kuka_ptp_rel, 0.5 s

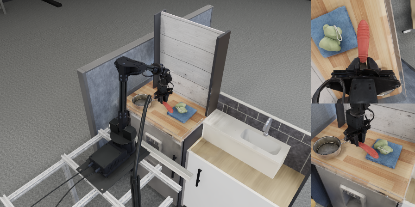R joints 5 10 25 5 57 -69, 290 30 74, -2 1 -100, -94 35 2, 20. Camera -513 -596 902, 59 49 -64, 64 -77 0

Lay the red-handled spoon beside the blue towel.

PTP_REL {A1 -5.31, A2 -6.64, A3 15.34, A4 0.23, A5 -8.63, A6 -16.95}
GRIP(0.0)
